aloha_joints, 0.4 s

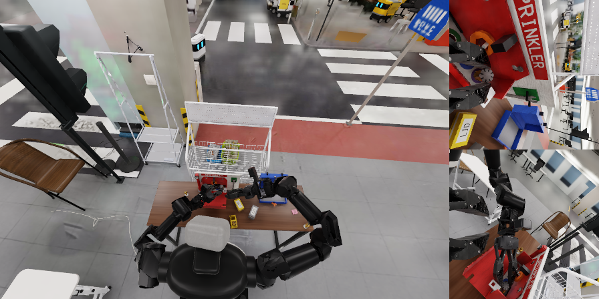R joints -75 -69 64 -114 -121 60 13, 373 -67 398, 3 86 -50, 69 -38 -61, 32. L joints -14 31 -34 -118 38 42 4, 518 -17 196, 69 -62 -38, -66 -75 3, 28. Camera -45 -56 1357, 62 2 -79, 5 -100 1
[-0.241, 0.533, -0.594, -2.056, 0.655, 0.737, 0.068, 0.29, -1.313, -1.199, 1.117, -1.984, -2.107, 1.042, 0.230, 0.33]

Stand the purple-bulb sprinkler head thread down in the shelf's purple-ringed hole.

[-0.236, 0.535, -0.595, -2.053, 0.651, 0.728, 0.065, 0.45, -1.313, -1.199, 1.117, -1.984, -2.107, 1.042, 0.230, 0.34]
